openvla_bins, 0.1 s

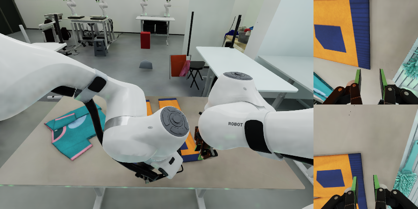R 167 194 583, -9 79 60, 17 61 -77, 35. L -65 229 555, -29 57 77, 16 82 -55, 34. Camera 578, 3 -79 -61

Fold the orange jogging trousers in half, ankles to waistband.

128 124 122 128 128 128 106 128 123 122 129 128 128 107
